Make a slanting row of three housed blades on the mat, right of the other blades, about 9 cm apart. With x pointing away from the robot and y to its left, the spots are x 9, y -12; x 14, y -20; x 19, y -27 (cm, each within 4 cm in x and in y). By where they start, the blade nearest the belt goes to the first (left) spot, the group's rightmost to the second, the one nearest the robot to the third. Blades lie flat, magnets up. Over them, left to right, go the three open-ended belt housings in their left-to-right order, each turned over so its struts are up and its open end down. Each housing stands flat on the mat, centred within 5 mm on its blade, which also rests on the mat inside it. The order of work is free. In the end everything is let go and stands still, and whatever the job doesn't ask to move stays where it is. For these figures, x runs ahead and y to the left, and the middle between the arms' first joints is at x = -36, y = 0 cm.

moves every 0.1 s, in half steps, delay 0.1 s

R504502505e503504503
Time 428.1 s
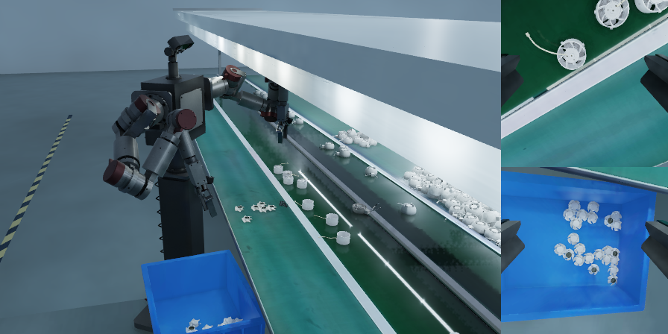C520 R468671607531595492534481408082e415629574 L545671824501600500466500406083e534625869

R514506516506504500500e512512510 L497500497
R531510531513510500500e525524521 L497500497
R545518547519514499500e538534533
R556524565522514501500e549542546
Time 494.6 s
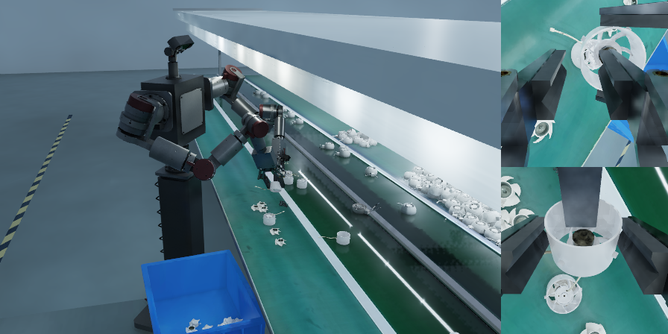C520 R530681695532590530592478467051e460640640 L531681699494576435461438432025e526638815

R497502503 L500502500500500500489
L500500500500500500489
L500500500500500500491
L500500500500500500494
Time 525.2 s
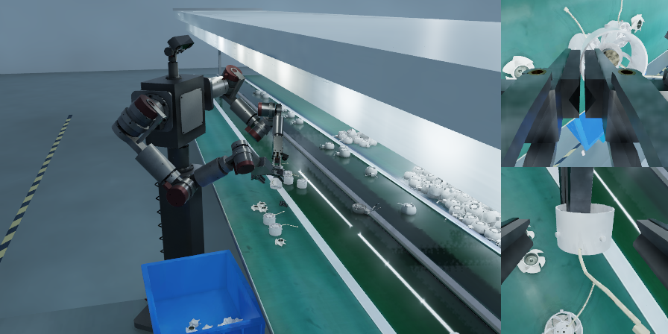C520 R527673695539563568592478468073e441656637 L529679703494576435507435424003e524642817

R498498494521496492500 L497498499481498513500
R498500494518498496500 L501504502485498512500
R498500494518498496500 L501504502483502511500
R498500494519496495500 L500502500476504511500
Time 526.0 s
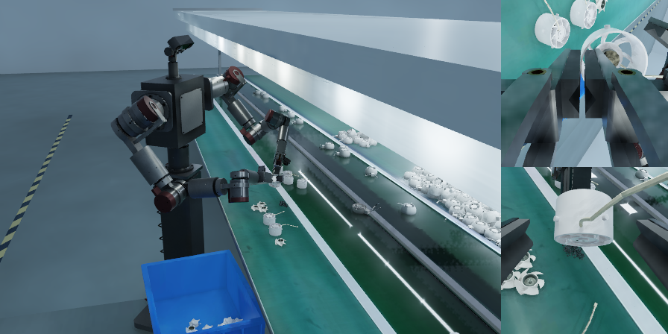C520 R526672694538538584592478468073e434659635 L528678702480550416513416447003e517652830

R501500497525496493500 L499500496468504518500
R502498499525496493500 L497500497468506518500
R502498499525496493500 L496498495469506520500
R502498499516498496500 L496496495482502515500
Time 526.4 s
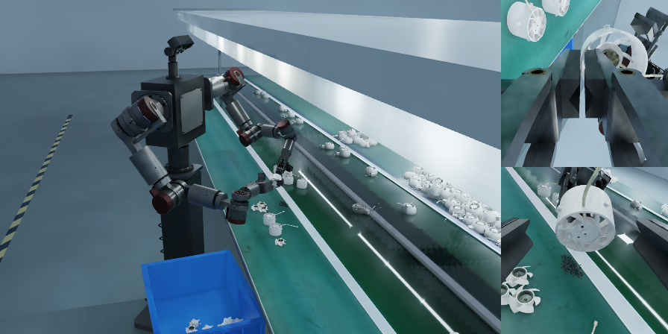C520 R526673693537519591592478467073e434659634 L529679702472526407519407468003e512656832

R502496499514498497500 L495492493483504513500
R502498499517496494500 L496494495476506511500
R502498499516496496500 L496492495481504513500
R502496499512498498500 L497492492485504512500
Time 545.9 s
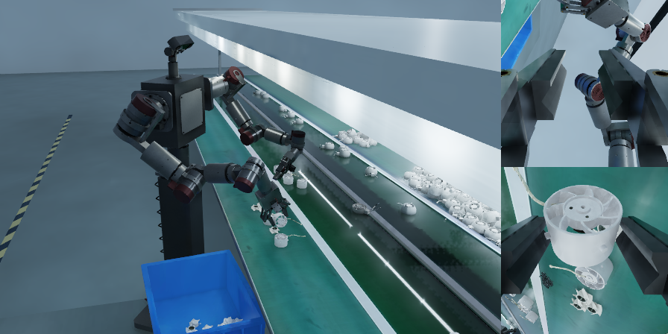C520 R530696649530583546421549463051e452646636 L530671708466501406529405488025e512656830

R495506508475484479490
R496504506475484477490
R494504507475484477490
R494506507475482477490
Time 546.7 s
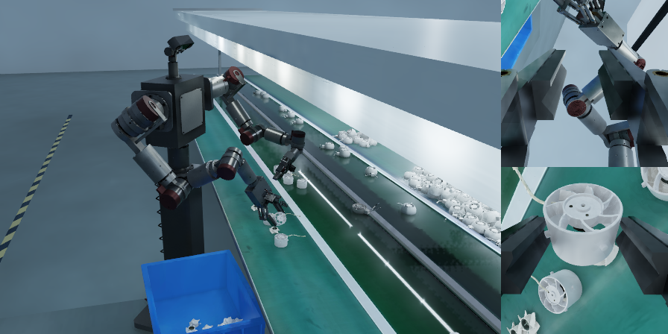C520 R530697650551583523453549426051e434659645 L530671708466501406529405488025e512656830

R493506505475482477490
R493506505475482477490
R493504505475484477490
R493506505475484479490
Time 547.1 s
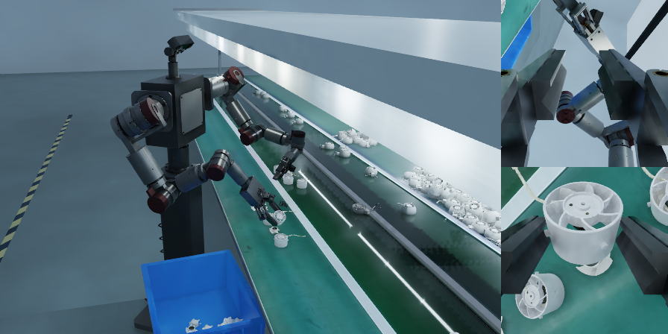C520 R529697652562577516470541414051e423664646 L530671708466501406529405488025e512656830

R494506502486492490490
R494506500488492490490
R499500503480486482490e444512482
R494506502484490487490
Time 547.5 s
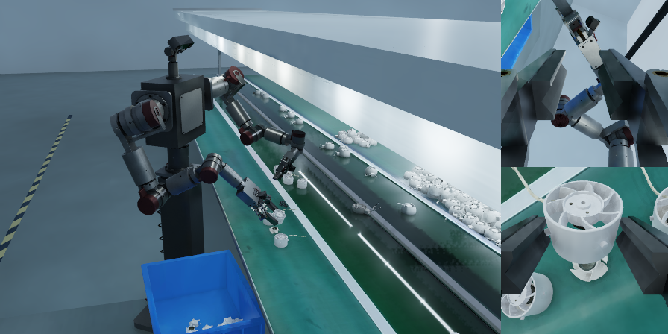C520 R529696653569571512483532407051e413667646 L530671708466501406529405488025e512656830

R494506500484490487490
R496502501480488482490
R494506500485492488490
R494506500485490488490
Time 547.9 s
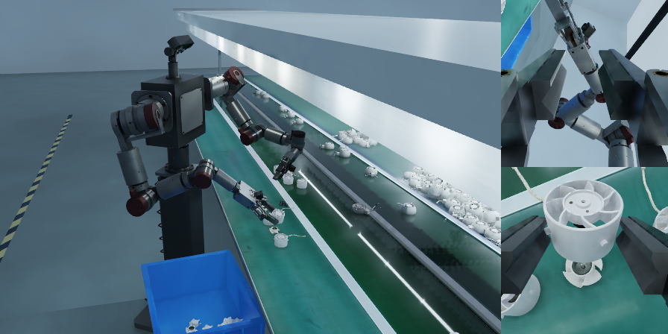C520 R528697653577563509495520402051e402668642 L530671708466501406529405488025e512656830

R497502503481488483490
R496504499485492488490
R494504502485490488490
R496502501482488485490
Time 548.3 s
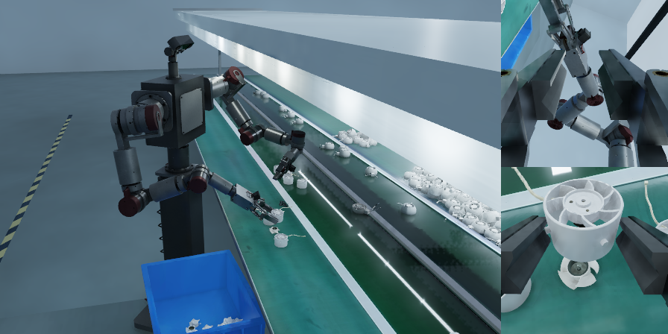C520 R529696654583555508505508400051e395669638 L530671708466501406529405488025e512656830

R496506499488492491490
R497504499493496494490
R498502501491496493490
R498502501494496496490
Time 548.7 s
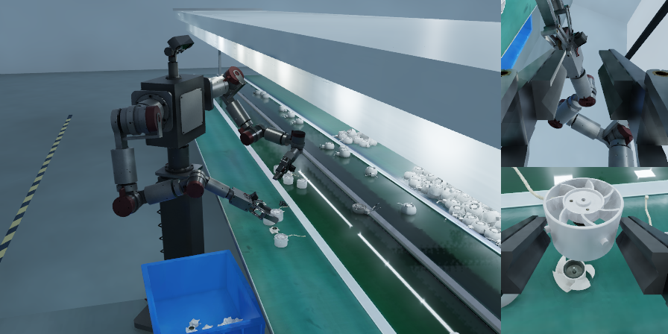C520 R528696654586550508509501400051e391668635 L530671708466501406529405488025e512656830

hold
hold
hold
hold
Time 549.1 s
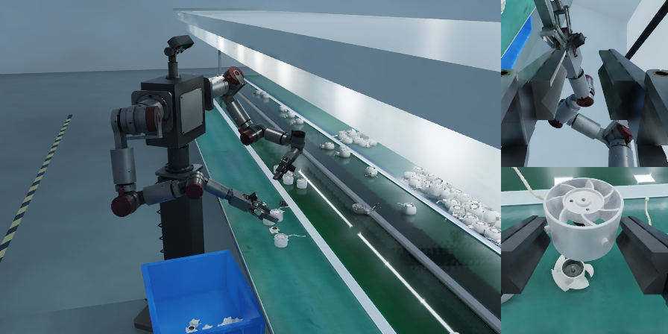C520 R528696654586550508510499401051e390668634 L530671708466501406529405488025e512656830

R498504501
R499508503
R498516505
R496522506501500502490
R497514503
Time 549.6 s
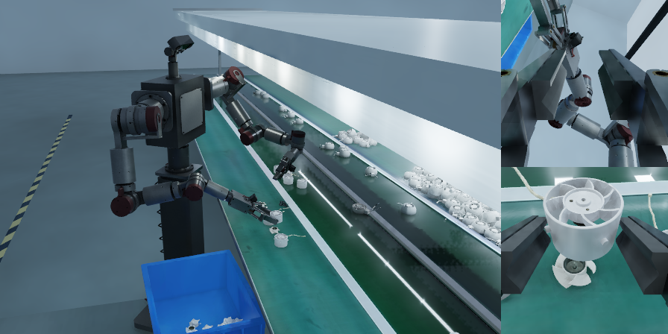C520 R528699655586550508510499401051e389668634 L530671708466501406529405488025e512656830

R497510503
R496516506501500502490
R498516505
R499512504
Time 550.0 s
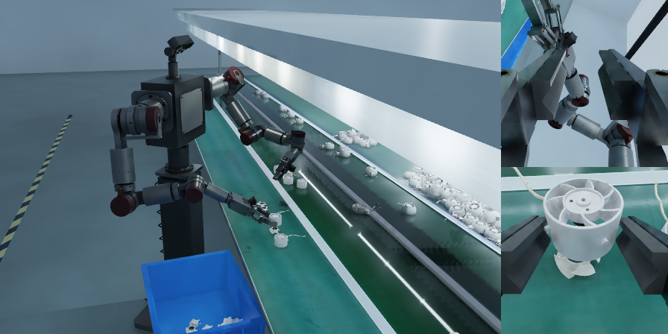C520 R527702656586551509510499401051e388668635 L530671708466501406529405488025e512656830

R497514503
R497514503501500502490
R499508503
R501506502
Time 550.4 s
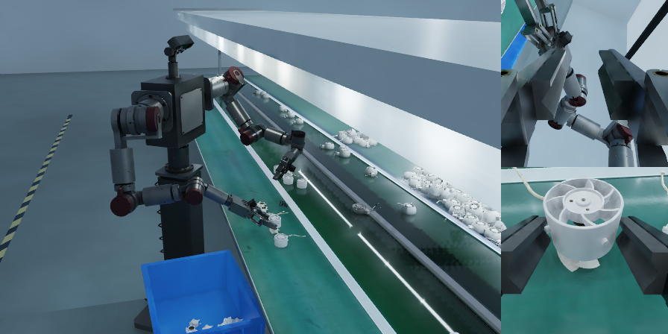C520 R526705656585551509510499401051e388668635 L530671708466501406529405488025e512656830

R500510500
R500510500
R500506500
R500504500
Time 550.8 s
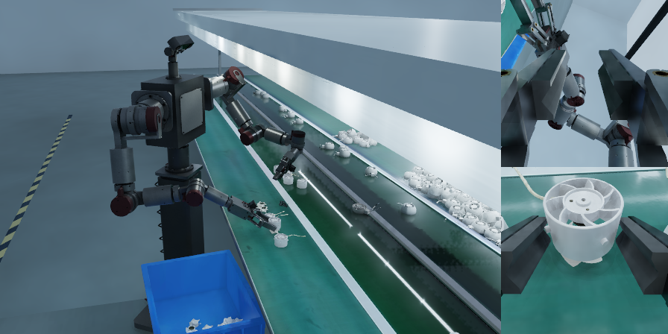C520 R526707657585552509510500401051e388668635 L530671708466501406529405488025e512656830

R500506500
R500508500
R500506500
R500504500
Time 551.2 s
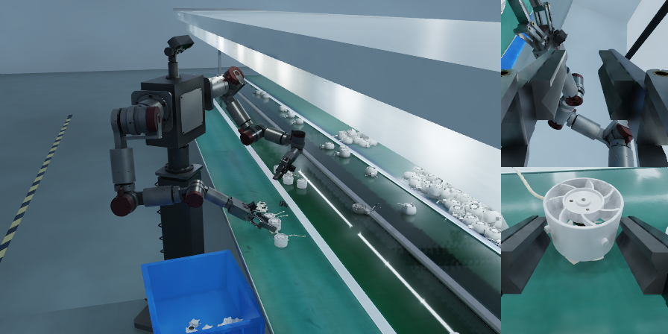C520 R526708657585552509510500401051e388668635 L530671708466501406529405488025e512656830

R500504500
R500504500
R500506500
R500504500
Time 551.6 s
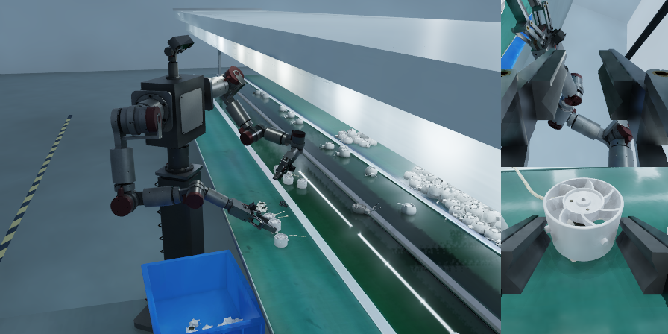C520 R526709657585552509510499401051e388668635 L530671708466501406529405488025e512656830

R500504500
R500504500
R500504500
R500506500
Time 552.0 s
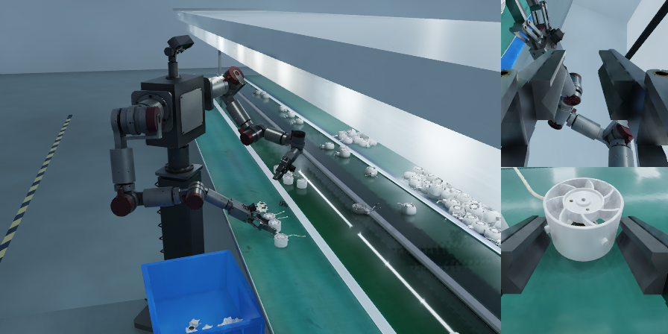C520 R526710657585552509510499401051e388668635 L530671708466501406529405488025e512656830

R500506500
hold
R500502500
R500504500
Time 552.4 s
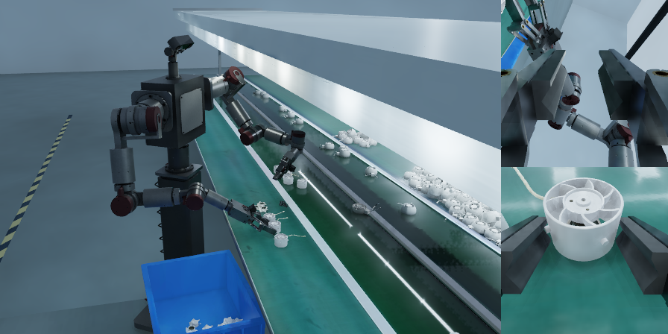C520 R526711657585552509510499401051e388668635 L530671708466501406529405488025e512656830

hold
hold
hold
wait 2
R499500498500500500514
